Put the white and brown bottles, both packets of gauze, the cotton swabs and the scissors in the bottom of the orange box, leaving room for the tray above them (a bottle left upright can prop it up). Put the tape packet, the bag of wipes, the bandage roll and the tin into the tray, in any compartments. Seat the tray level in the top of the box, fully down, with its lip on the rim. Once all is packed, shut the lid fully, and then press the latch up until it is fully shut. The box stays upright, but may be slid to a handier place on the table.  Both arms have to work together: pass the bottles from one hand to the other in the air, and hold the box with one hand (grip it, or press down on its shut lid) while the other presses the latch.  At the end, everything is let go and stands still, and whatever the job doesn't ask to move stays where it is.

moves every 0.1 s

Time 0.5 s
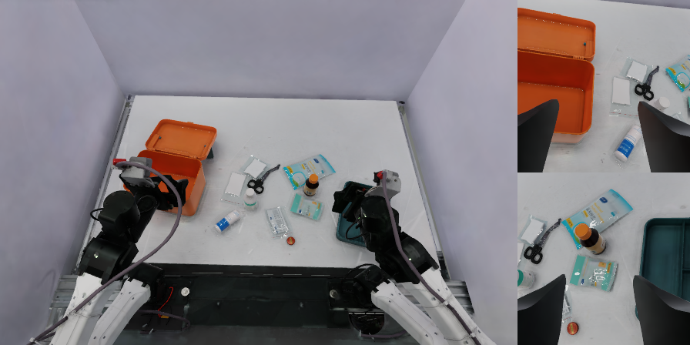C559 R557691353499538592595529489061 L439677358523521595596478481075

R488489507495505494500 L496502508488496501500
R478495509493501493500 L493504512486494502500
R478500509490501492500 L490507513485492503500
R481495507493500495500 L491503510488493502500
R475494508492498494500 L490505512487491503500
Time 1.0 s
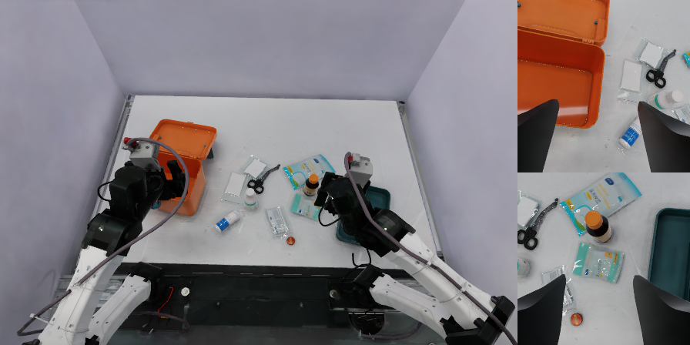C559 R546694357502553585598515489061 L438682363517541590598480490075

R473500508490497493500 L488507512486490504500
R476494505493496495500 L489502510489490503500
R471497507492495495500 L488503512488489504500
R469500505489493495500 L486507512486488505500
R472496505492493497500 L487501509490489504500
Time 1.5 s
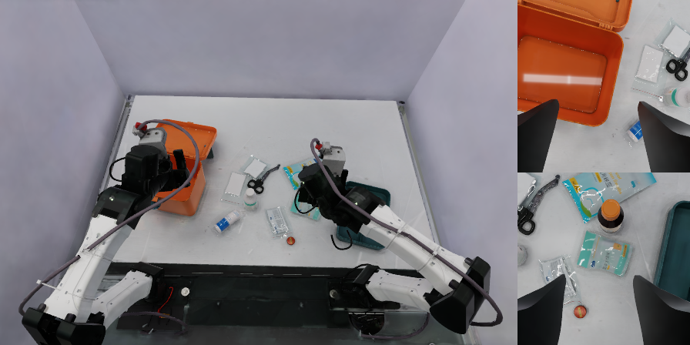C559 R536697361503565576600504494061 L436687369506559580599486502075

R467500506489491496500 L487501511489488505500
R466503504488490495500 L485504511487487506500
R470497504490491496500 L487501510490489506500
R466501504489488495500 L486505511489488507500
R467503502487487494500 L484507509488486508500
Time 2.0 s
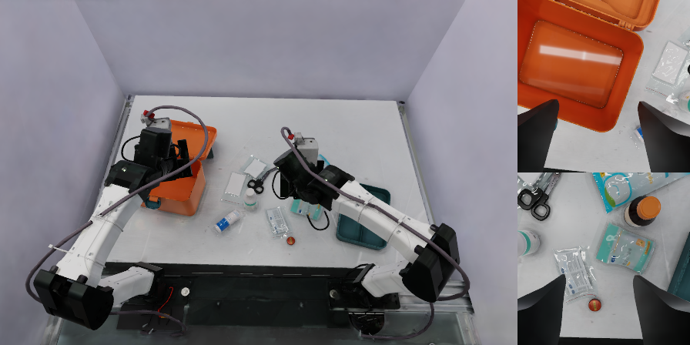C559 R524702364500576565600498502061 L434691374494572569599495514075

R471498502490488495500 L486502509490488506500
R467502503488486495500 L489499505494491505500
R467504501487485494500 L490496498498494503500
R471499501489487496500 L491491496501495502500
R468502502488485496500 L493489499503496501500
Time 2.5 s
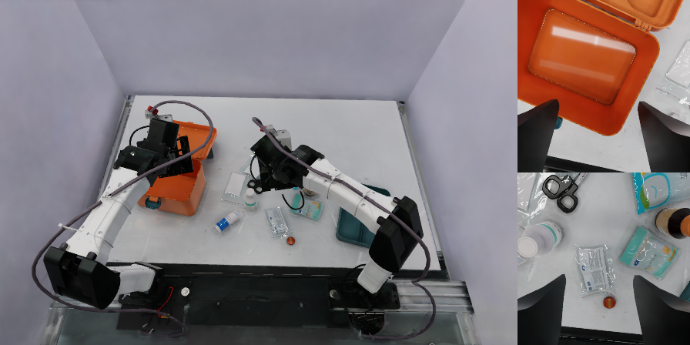C559 R511706369496585552599495516061 L432694375486577562598501520075

R468505499486483495500 L493489500503496501500
R474499499489486496500 L494489500503496501500
R473504499489485496500 L494490500503497501500
R477505495488485496500 L496493499502498500500
R474502497489485497500 L497496499
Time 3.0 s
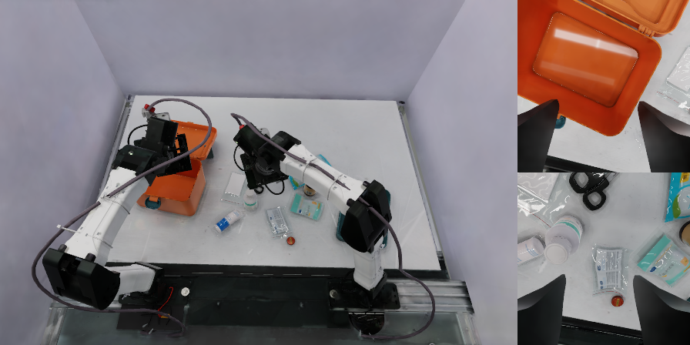C559 R501709372493592539596495528061 L431692376484576563597502522075

R481501496492488498500 L498498499
R486501493492489497500
R489499492493490498500
R486497496495491499500
R489500495495491499500
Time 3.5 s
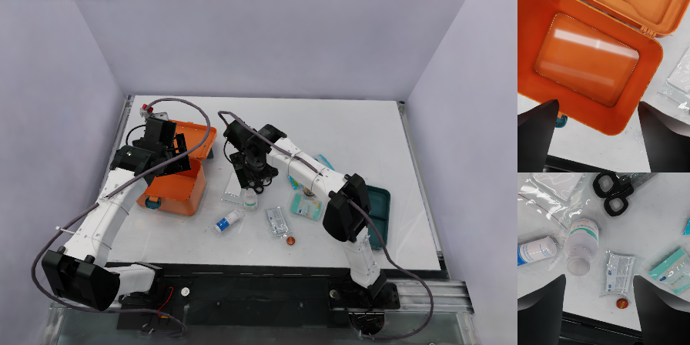C559 R494713373490595530592497538061 L430691375484576563597502523075

R491499494495492499500
R491498494496492499500
R491496495497493499500
R492497496497493499500
R493496495497494499500
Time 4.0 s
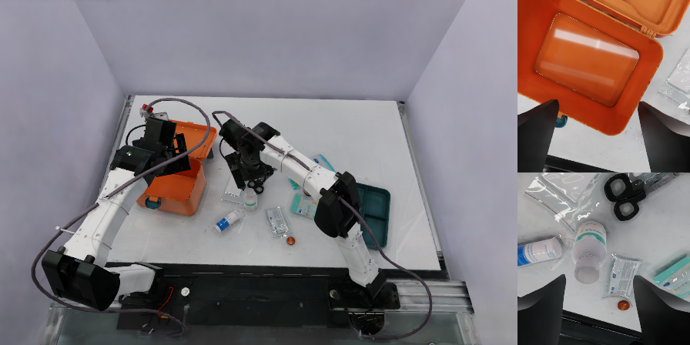C559 R491715374489596524590499543061 L430691375484576563597502523075

R496495494498494499500
R498494493498495499500
R499492493499496499500
R498492495500497500500
R498492495500497500500
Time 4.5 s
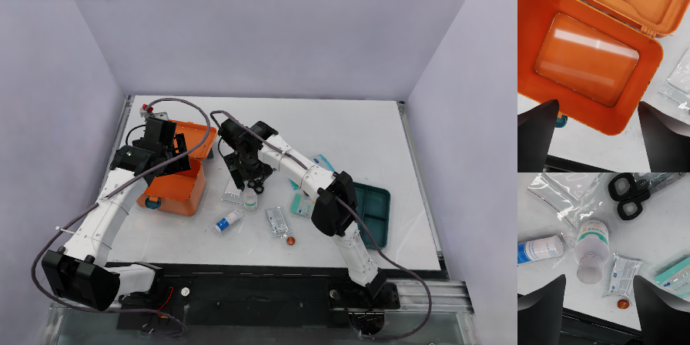C559 R490715374489597522589499545061 L430691375484576563597502523075

R499494495
R499495497
R500497498
R500497500
hold
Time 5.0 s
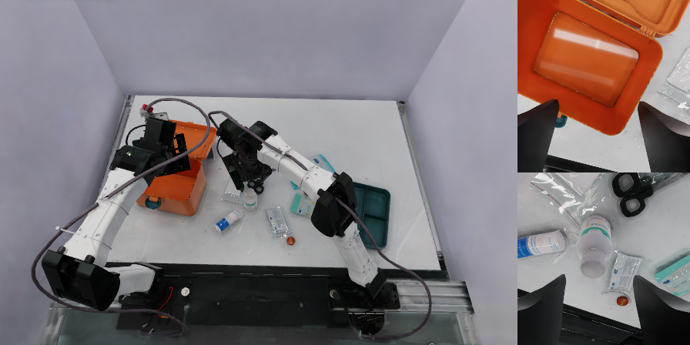C559 R490714372489597522588499547061 L431691375484576563597501523075

hold
R499507498
R499513496
R498517494
R498511496
R496503499503501503500
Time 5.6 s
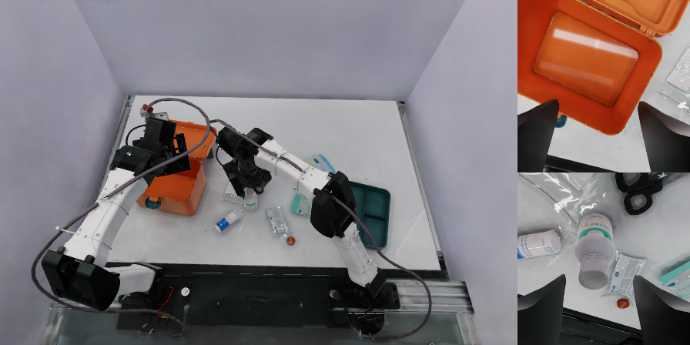C559 R490721370492598519587498548061 L431691375484576563597501523075

R496499501504501504500
R498501500504502504500
R498501499503502504500
R497499500504502504500
R497498501504502504500
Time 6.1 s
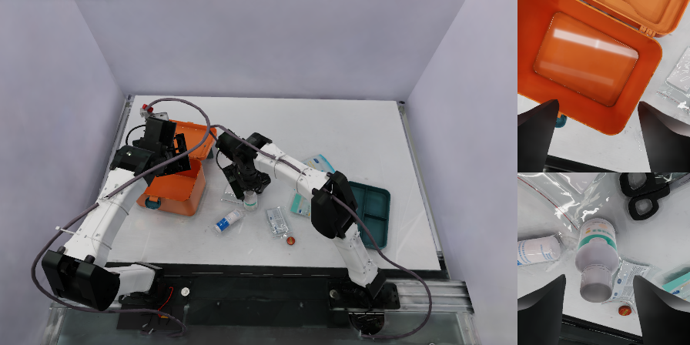C559 R490724370492598519587498549061 L431691375484576563597501523075

R497496500503502504500
R498494501503502503500
R499492501503502503500
R499491501503502503500
R499492501503502503500
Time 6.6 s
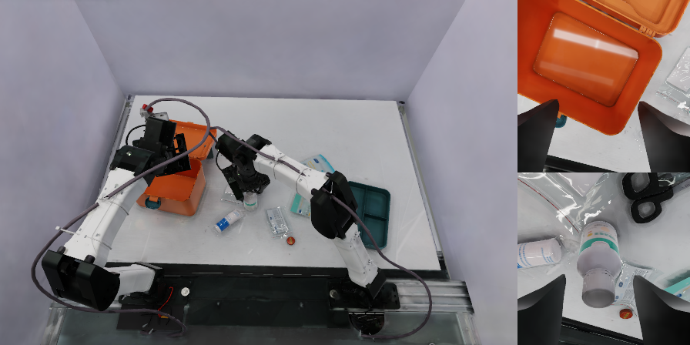C559 R489726370491598519587498549061 L431691375484576563597501523075

R500492501503502503500
R500492500503502503500
R500493501502502502500
R499497501
hold
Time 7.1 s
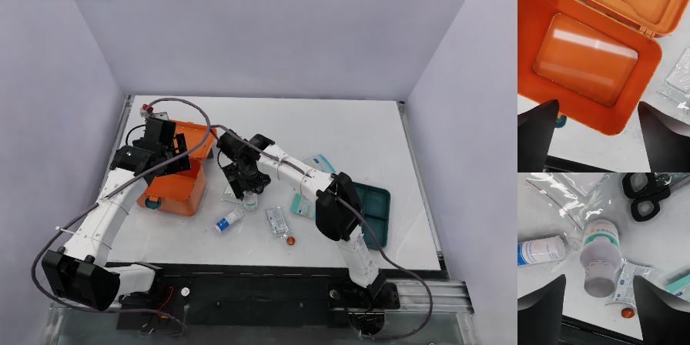C559 R489723370488597522588500548061 L431691375484576563597501523075

R500503501
R501503501
R501503501
R501503501
R501503500
R501503500
R500503500
R500503500
R500503500
R500503500
R500503500
R500502500
R500502500
R500502500
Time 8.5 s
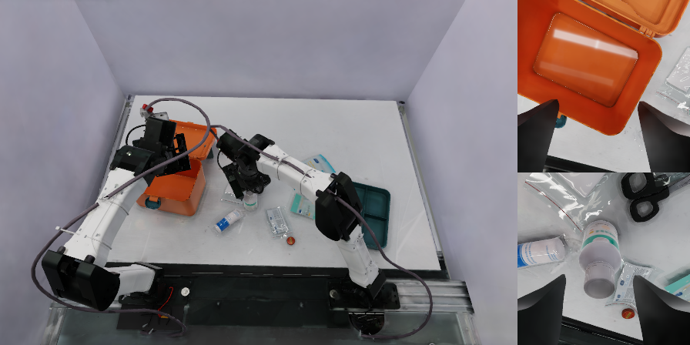C559 R489723370489597522588499548061 L431691375484576563597501523075

hold
hold
hold
hold
R500498500500500500460
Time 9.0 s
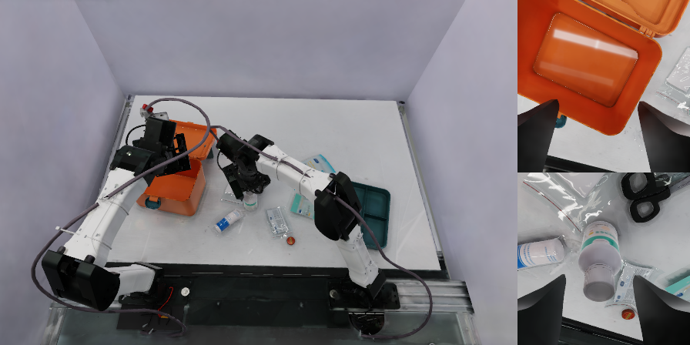C559 R489724370489597522588499548061 L431691375484576563597501523075

R500498500500500500460
R501499500500500500466
R501500500500500500489
R501500500500500500489
R501500500500500500489
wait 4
R502485499 L510501501498498497500
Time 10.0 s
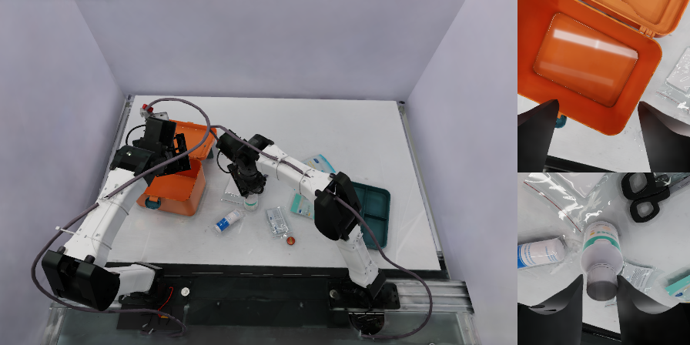C559 R489723370489597522588499548026 L431691375484576563597501523075

R504470498 L520503502495496493500
R505457498501500501490 L529504503493495490500
R505461500508499506490 L525503502494496491500
R509473498513498509490 L517503499495497494500
R512480497518498512490 L509501495497498496500
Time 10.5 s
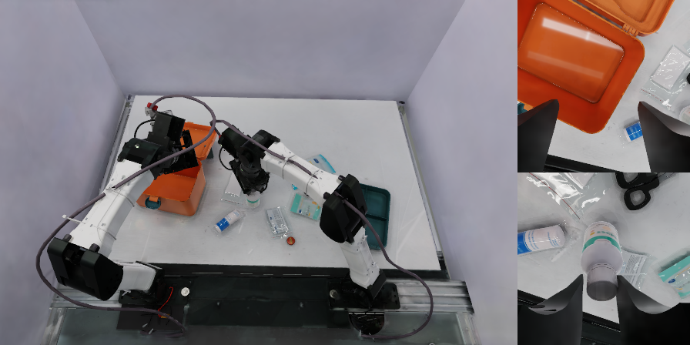C559 R492716368488596524588499547026 L436692377487579560596496527075

R505472502524497517490 L507500496497499497500
R495465510529496521490 L507499497498500498500
R490466513531496523490 L506499497
R491469514531496522490 L520501500495498494500
R492471514531496521490 L533504503491495489500
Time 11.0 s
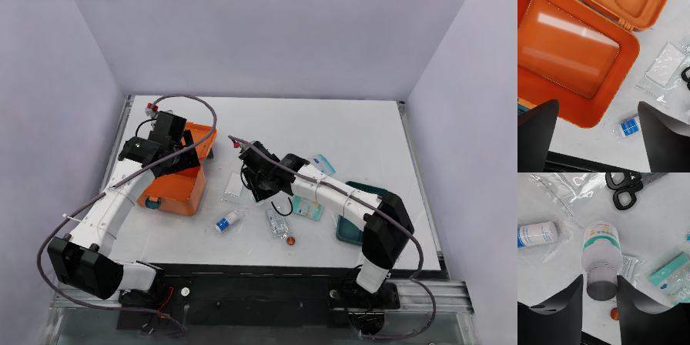C559 R498712365473585546587500550026 L439692377489581558596493528075

R492469515532496522490 L544508504488493485500
R492466515532497522490 L546511502486491483500
R492463514533497523490 L545511499485489483500
R492460514533497523490 L545509498485488483500
R492459513533497523490 L546508499485488483500
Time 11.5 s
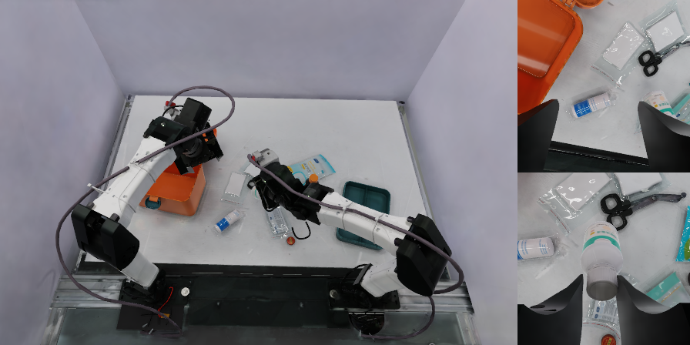C559 R501711364459564566584499554026 L457694379500589545590480539075

R493457513533498523490 L547509498484488483500
R491459513527499520490 L546509498483488484500
R489461513521499516490 L546509497483488484500
R488464512515500513490 L532508495487491489500
R490469509512500510490 L529507494487492490500
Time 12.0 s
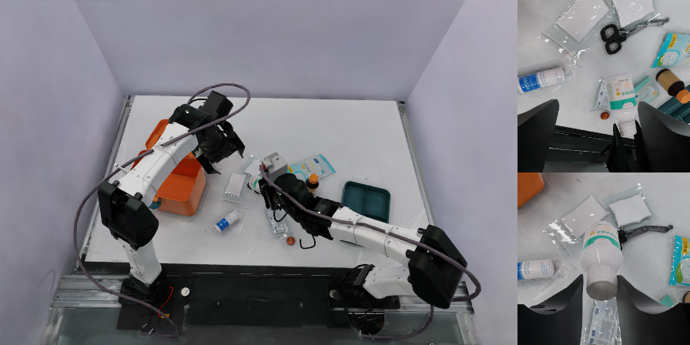C559 R501706366452545575584498554026 L474697381512594531580472554075

R493475506509500508490 L526505495488492491500
R494478505508499507490 L527504498488493492500
R494480504507499507490 L520506497490495494500
R495483504506500506490 L516507495490496496500
R496488503504500505490 L513505494491496496500
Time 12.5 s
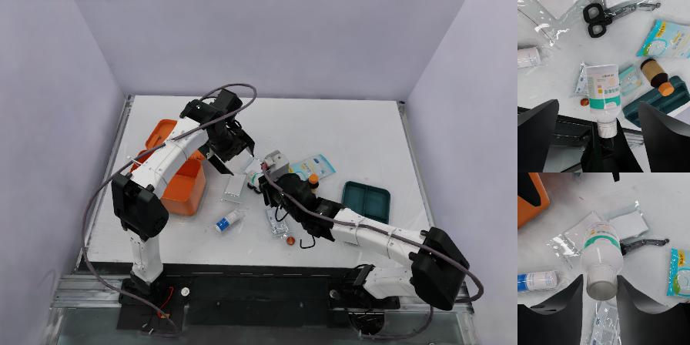C559 R499701368450537578584499555026 L482698381518596523573471562075

R497493502502500503490 L514503496492496496500
R498498500 L513505496493497497500
R499501500 L511506495493498497500
R500502499 L510505495493498498500
R500502499 L509505496494498498500
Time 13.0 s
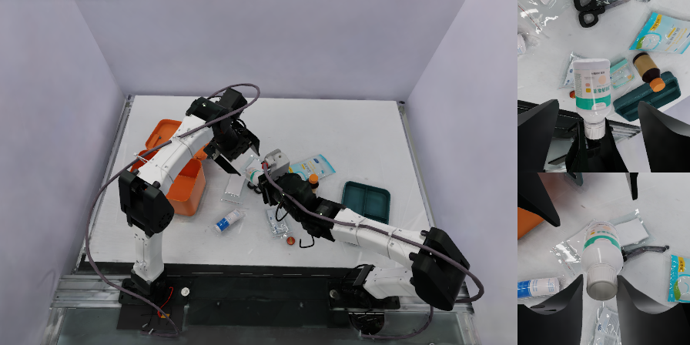C559 R499700368449535579584500555026 L487698381522596518569472567075

R500502499 L510504497494498498500
R500502499 L507505495495499499500
R500502499 L504504496496500499500
R500502499 L501504495496500500500
R500502500 L500504496497500500500
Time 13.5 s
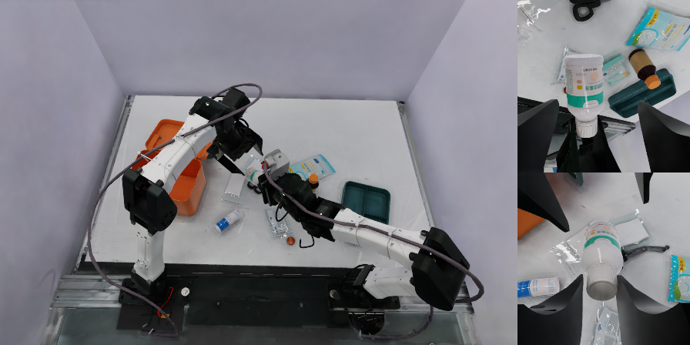C559 R499700368449535579584500555026 L489698381523596516567472568075

R500502500 L499504496497500501500
R501502500 L499504496
L499504497
R500502500 L500503497
R500502500 L500502498
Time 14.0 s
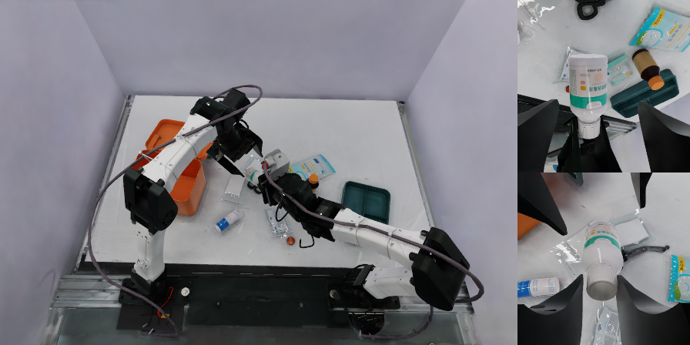C559 R499700368449535579584500555026 L489699380522596514568474569075

R501502500
hold
hold
hold
hold
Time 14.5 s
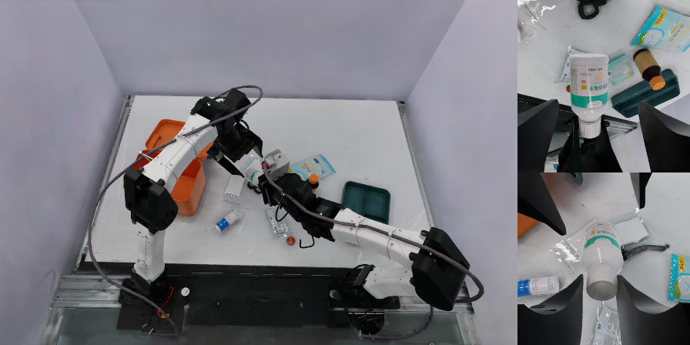C559 R499700368449535578584499555026 L489699380522597514568475569075

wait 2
L506507494500500500493
L511513489500500500493
L513518485500500500494
L513514487
L509502495505499497500
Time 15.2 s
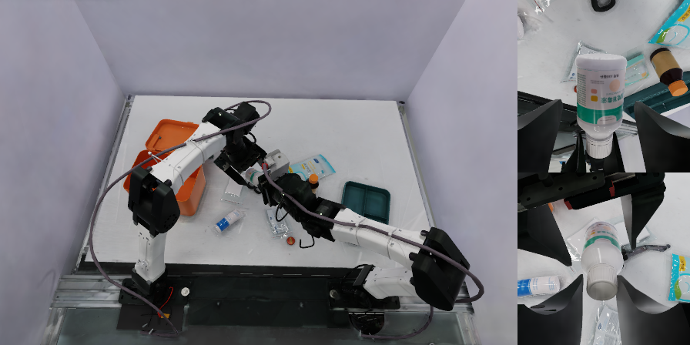C559 R499700368449536578583500555026 L493707374520598508570481569068

L506497501507498496500
L503497504507498496500
L501500503506498497500
L501502503505499498500
L501502502505499498500
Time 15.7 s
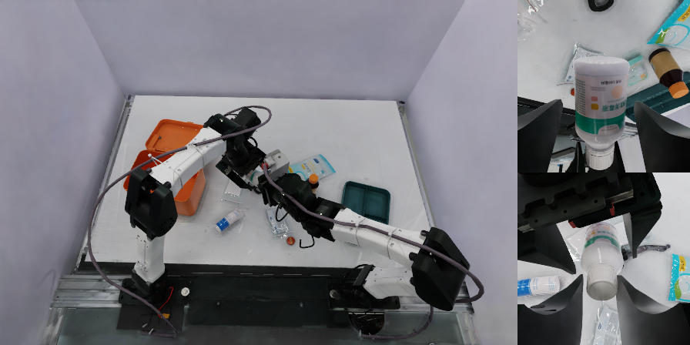C559 R499700368449536578583500555026 L494710374521597510569478569068

L501501502505499498500
L500500502505499498500
L500496503505499498500
L500493503505499498500
L499492503505499499500
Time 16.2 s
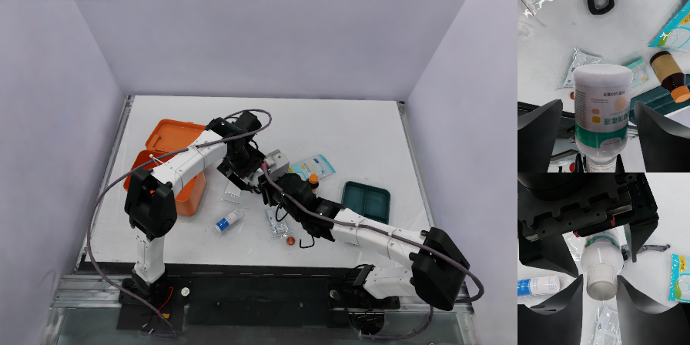C559 R499700368449536578583500555026 L494713373522597510568477569068

L499492502504499499500
L498492502504499499500
L498492502504499499500
L498493502504499499500
L498495502
L499499502
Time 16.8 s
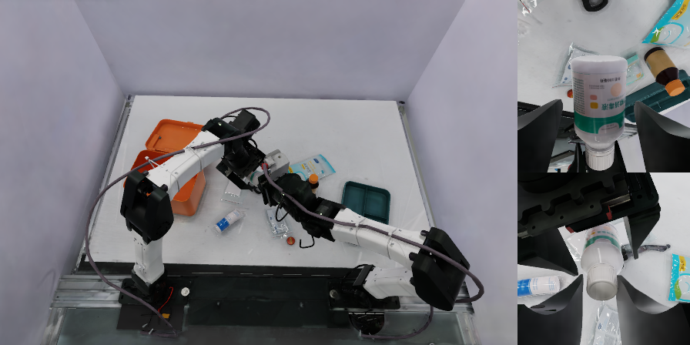C559 R499700368449536578583500555026 L494710374524596514568474569068

L499503502
L499504501
L499503500
L500502500
hold
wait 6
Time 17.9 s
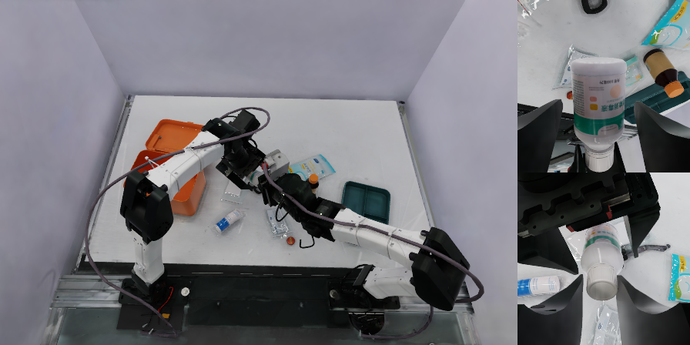C559 R499700368449536578583500555026 L494710374523596514567473569068

L500501500499500500462
L500502500499500501462
L500501500499500501473
L499502500499501501487
L499501500499501501486
L500501500499501501486
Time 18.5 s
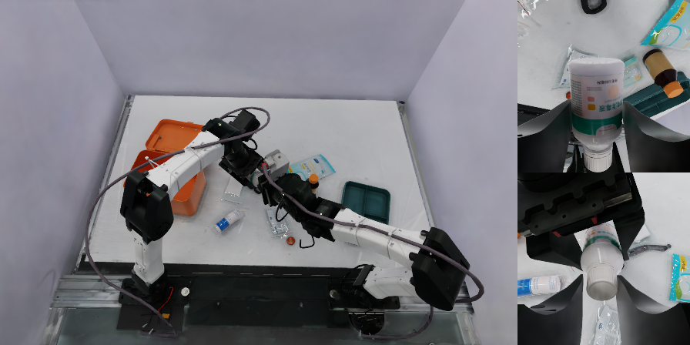C559 R499700368448536578583500555026 L494710374523596514567473569045

hold
hold
hold
L499501499
hold
L499501499
hold
L499501499
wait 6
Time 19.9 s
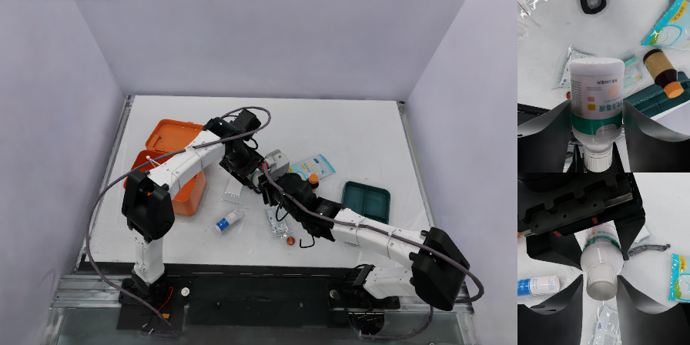C559 R499700368449536578583500555026 L494710374523596514568474569045

R500500500500500500525
R500500500500500500525
R500500500500500500521
L502497502
L502496503502499498490
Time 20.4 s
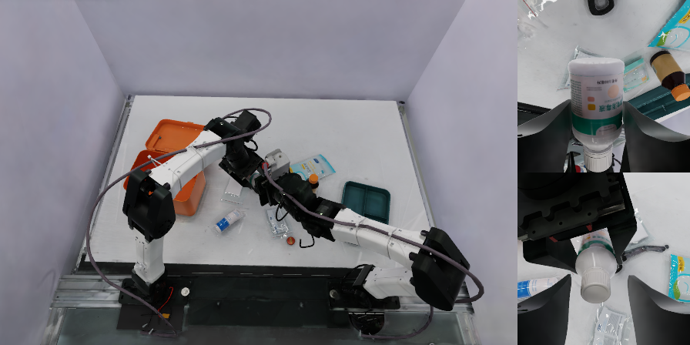C559 R499700368449535579584500554050 L494711373521597512569477568045

L502496503502498498490
R499501499 L502496503502498498490
R509495492499499499510 L498483509505503500490
R519489486498499498510 L492471516508507502490
R526484481497500498508 L489461521510511503490
R530492487491500494500 L477461520511514506490
R529506495485500490500 L464471514509516510490
